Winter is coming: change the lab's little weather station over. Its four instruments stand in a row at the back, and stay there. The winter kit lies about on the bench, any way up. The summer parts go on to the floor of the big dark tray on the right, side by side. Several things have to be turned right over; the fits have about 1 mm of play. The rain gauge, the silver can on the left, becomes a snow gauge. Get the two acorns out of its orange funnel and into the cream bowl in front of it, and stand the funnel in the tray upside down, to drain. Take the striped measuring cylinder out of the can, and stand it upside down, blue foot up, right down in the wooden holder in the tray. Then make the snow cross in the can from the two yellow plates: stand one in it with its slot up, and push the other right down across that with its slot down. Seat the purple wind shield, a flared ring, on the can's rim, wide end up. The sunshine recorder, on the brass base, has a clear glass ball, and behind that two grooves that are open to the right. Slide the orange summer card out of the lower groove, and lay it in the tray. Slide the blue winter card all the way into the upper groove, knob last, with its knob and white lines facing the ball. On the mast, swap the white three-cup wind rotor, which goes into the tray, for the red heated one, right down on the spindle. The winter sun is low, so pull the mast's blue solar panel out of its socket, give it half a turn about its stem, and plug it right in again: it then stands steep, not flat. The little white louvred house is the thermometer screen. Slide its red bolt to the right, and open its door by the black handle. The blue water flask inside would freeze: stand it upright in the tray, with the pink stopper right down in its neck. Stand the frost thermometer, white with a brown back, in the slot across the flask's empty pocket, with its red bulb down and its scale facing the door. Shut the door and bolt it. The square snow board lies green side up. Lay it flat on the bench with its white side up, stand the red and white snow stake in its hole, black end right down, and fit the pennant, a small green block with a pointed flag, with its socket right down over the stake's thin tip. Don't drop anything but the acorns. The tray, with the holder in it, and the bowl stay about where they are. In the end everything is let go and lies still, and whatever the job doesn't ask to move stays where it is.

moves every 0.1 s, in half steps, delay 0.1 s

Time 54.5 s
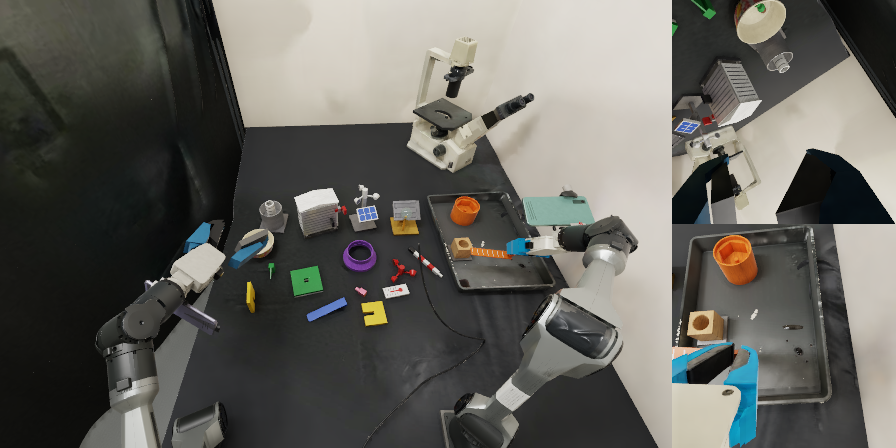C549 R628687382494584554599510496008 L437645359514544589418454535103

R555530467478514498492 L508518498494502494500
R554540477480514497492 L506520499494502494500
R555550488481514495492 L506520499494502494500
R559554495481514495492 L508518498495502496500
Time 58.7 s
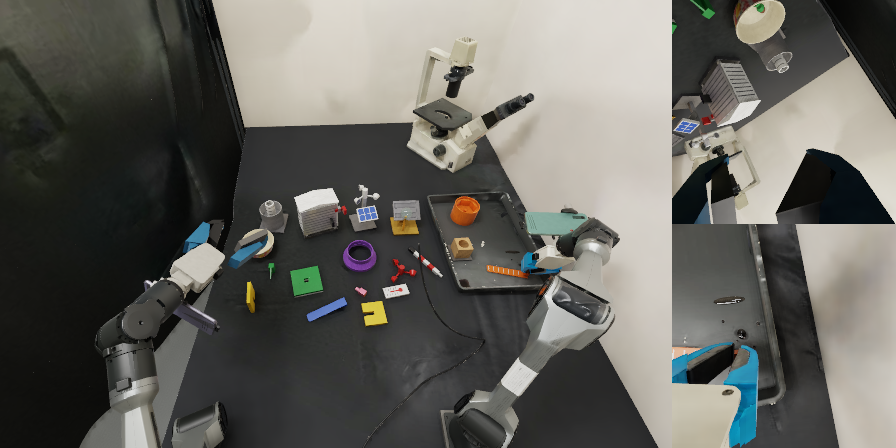C549 R648711380507593536598501480008 L436645359514544589418454535103

R495506496 L506516499495502496500
R495506496498500501520 L505516497495502496500
R495506496498500501520 L508516498495502496500
R497496490498500501514 L508516498495502496500
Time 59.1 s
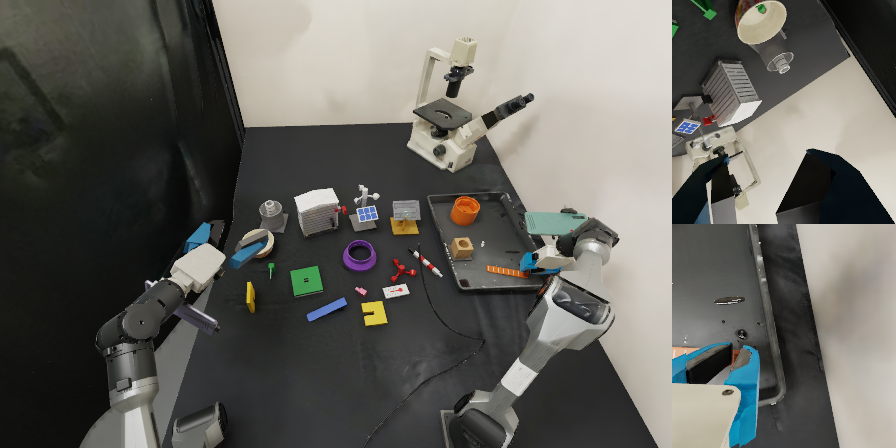C549 R648711380507593536598501480013 L437645358514544589418454535103

R503478489 L508518498495502496500
R504460486 L506518499495502496500
R503448485 L506518499494502494500
R507438484 L506518499495502496500
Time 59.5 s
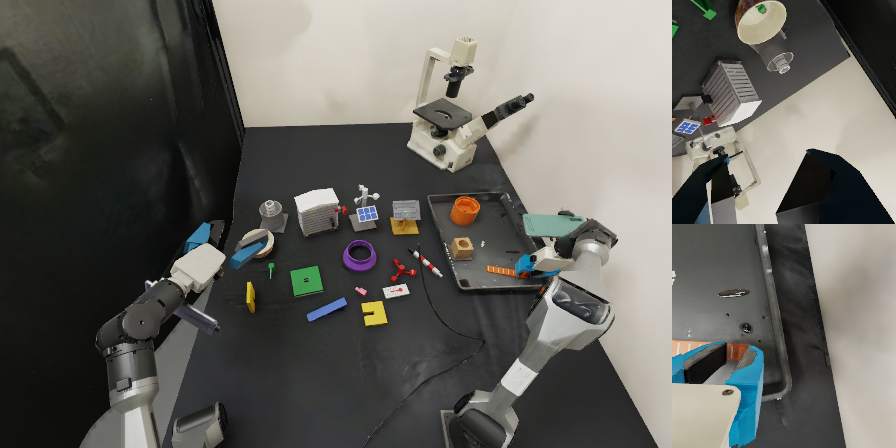C549 R645712378504594534598503481026 L437645358514544589418454535103

R513434486 L506518499495502496500
R516446491504502495500 L508518498495502496500
R515460494503502496500 L508518498495502496500
R516470496 L506518499495502496500
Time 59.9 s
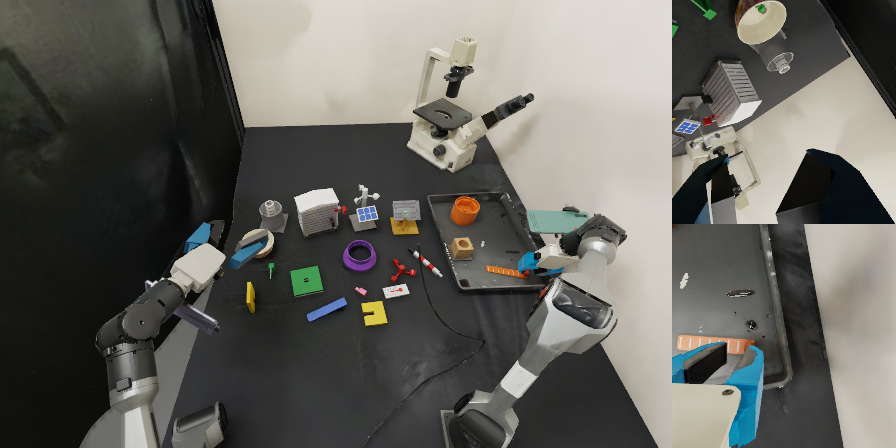C549 R645706377504594534598503482026 L437645358514544589418454535103

R517476497 L506518499494502494500
R517478497502502495500 L506518499494502494500
R517478497502504495500 L508518498495502496500
R517478497502504495500 L508516498495502496500
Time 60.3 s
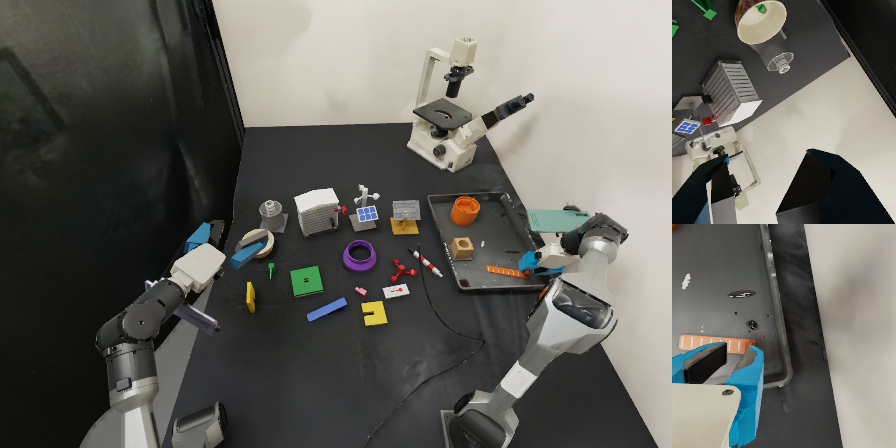C549 R645706377503594534598503482026 L437645359514544589418454535103

R517478497503502496500 L506518499495502496500
R515478498 L506518499495502496500
R515478498503502494500 L506518499495502496500
R516478500504502495500 L506518499495502496500
R516478500 L506518499495502496500
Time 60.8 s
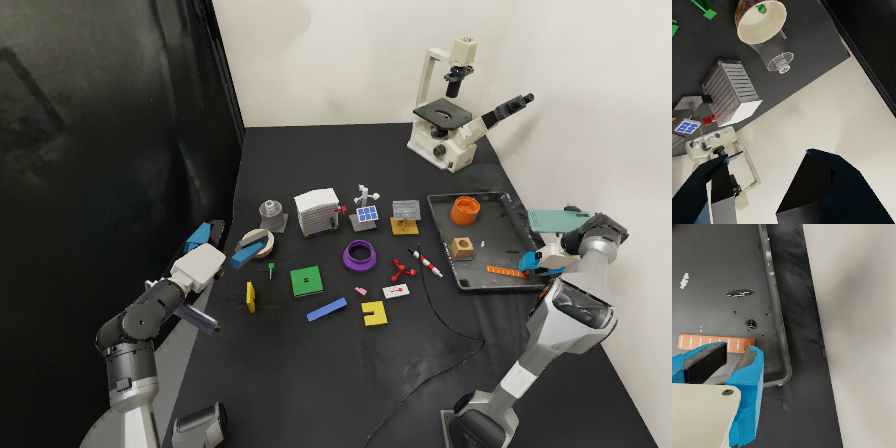C549 R645706376504594534598503481026 L437645359514544589418454535103

R516478500504502495500 L506518499495502496500
R516478500504502495500 L506516499495502496500
R516478500504502495500 L505512497
R516478500504502495500 L503508498
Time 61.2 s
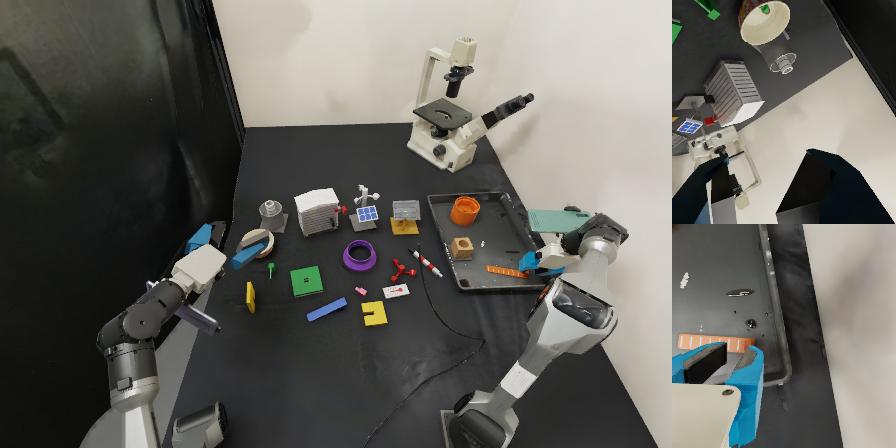C549 R645706376504594534598503481026 L437646358515545588418456536103

R516478500504502495500 L502508499
R514480501 L502508499
R511486503 L502508499
R506490503 L502508499
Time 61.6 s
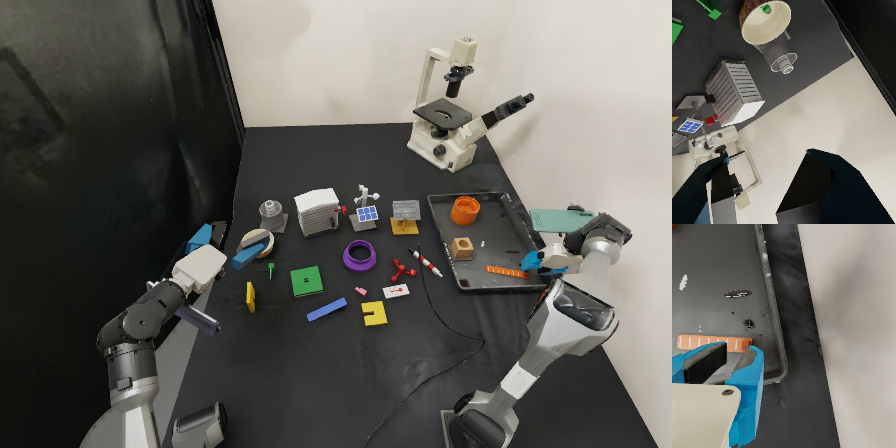C549 R646704376505594535598502480026 L437646358515545588418456536103

R505492504 L502508499
R505492504 L502508499
R505494504 L502506499
R505494504 L500506500
R505494504 L500504500
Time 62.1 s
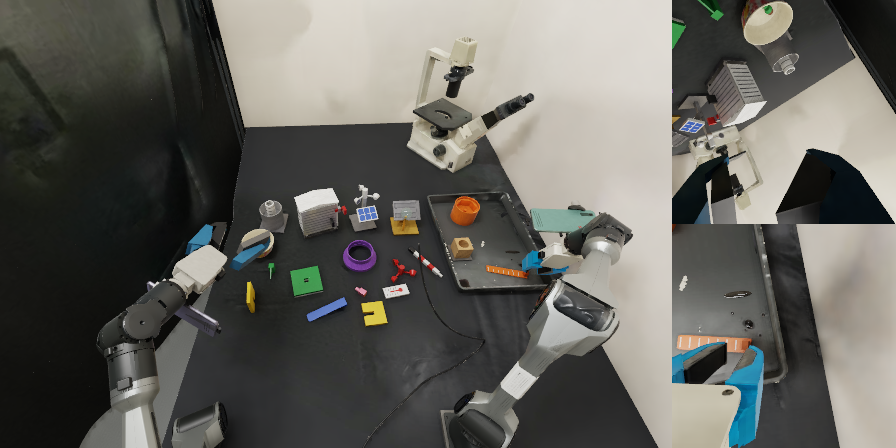C549 R646704376505594535598502480026 L438647358515545588418456537103

R504496503
R504496503
R504496503
R504494503
R504494503
R504496503
R504496503
R504496503
R504496503
R504496503 L515516498495506498500
R504496503 L532534496490512499500
R502496503 L548552492485518497500
L560562489483522498500
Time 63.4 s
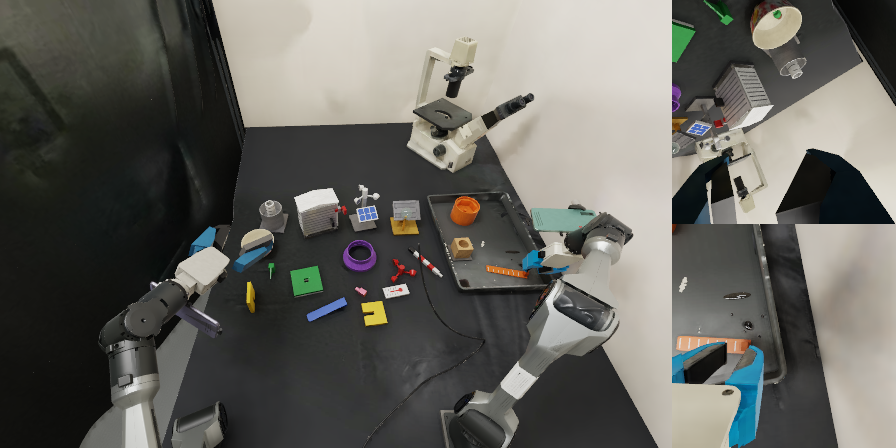C549 R647703376506593536598502480026 L440650358518548586418459541103

L556556490485522497500
L558556489485522497491
L561558487483524498491
L563558486483524498482
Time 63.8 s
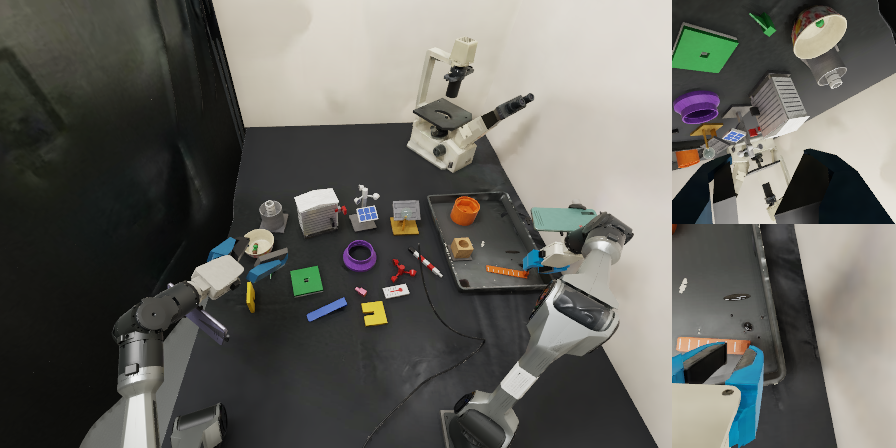C549 R647703376506593536598502480026 L448660356529556578423465554097

L564560483483526498482
L565562480483526498482
L565560480483526498482
L565560480483526498482
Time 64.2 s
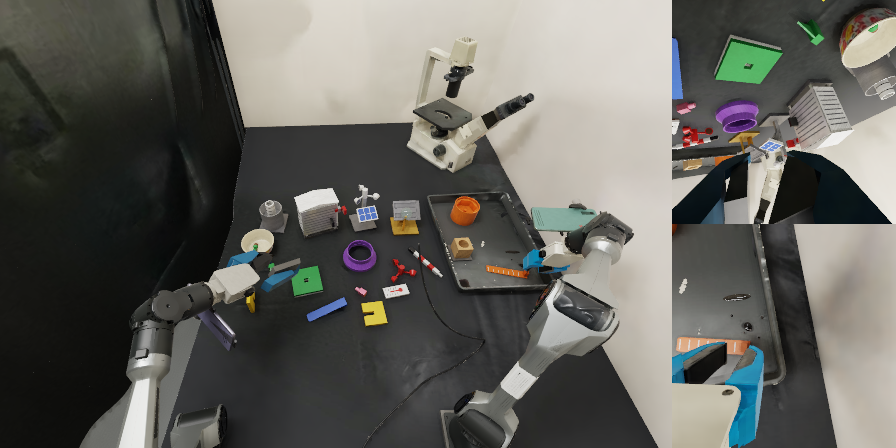C549 R647703376506593536598502480026 L458671354539563567431473567070

L564560479483526498482
L562558479483524498489
L563560477483524498500
L563558477483524498500
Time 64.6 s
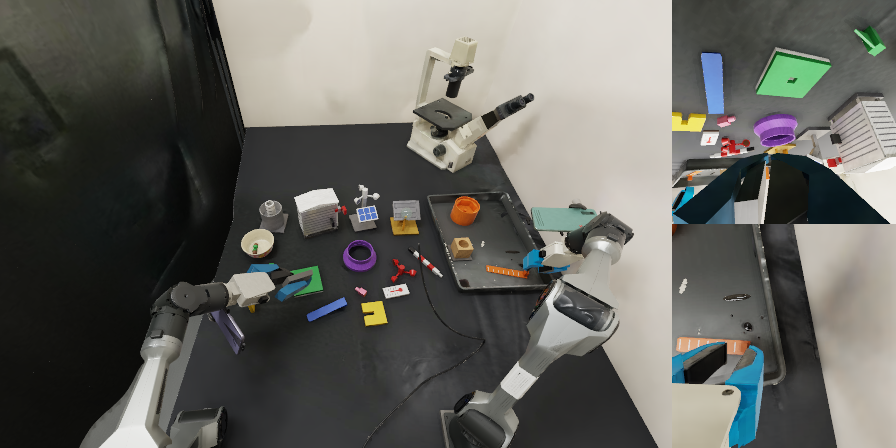C549 R647703376506593536598502480026 L466681352548569554439482577049

L561556478484524500500
L558558481487522501500
L553554484488520500500
L548548487489516501500
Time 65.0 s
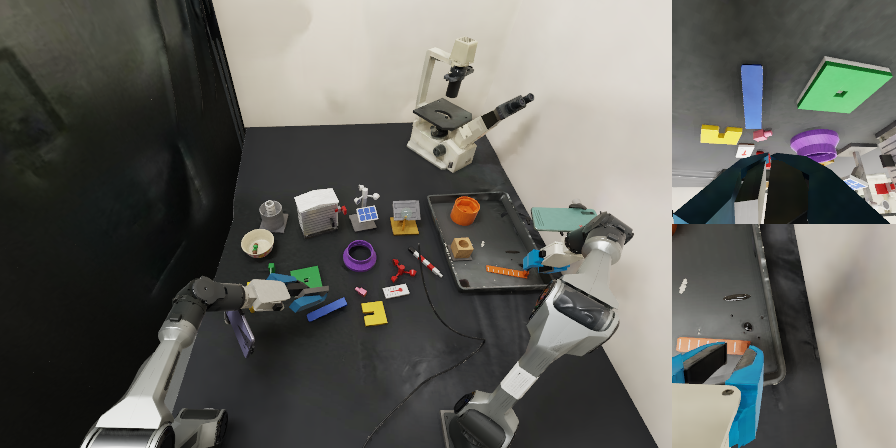C549 R647703376506593536598502480026 L477693347555575538450493587048

L535532492494512501500
L529526495496510500500
L526522497497508499500
L522520499498506501500
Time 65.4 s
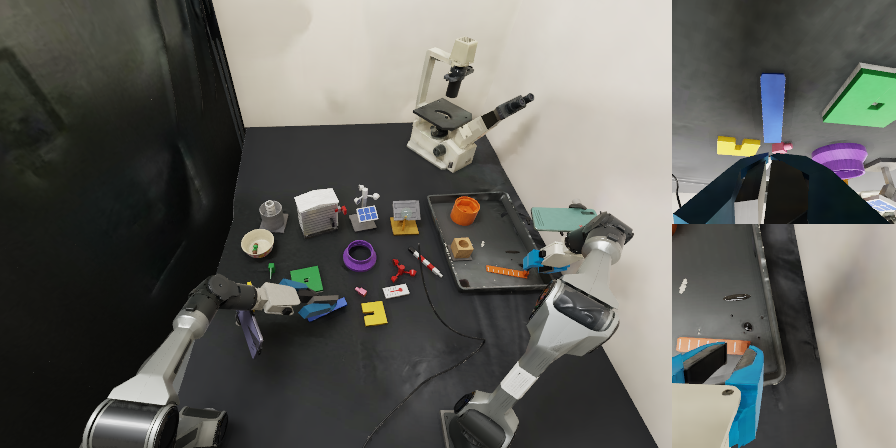C549 R647703376506593536598502480026 L483699345557577530456498590048

L520518498
L518514499500504500500
L513512499
L513510499500504500500
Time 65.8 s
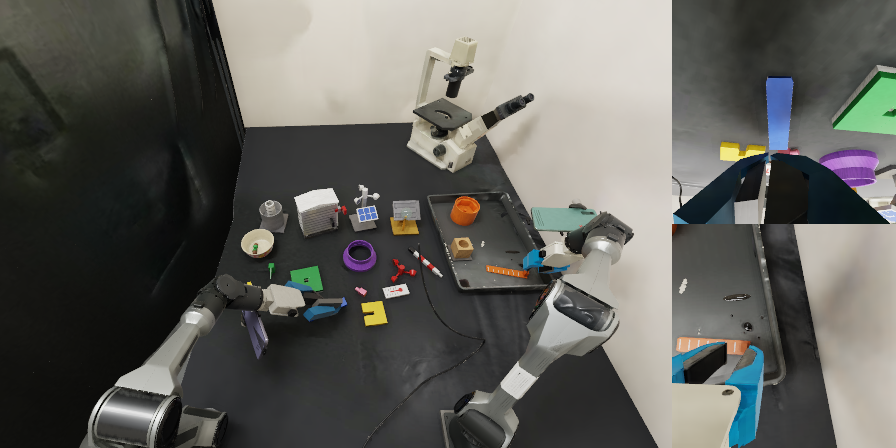C549 R647703376506593536598502480026 L486702345558577527458500591048

L514510501
L514512501
L511506503
L508502502
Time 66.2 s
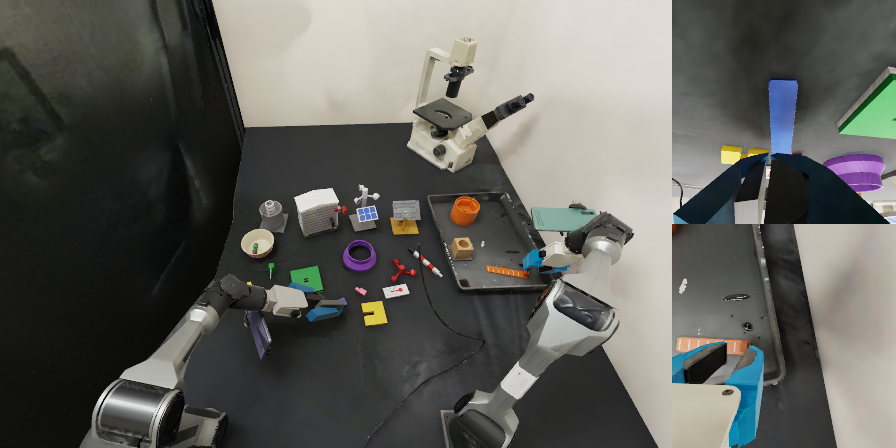C549 R647703376506593536598501480026 L487704345558577526458501591048

L504500500
hold
hold
hold
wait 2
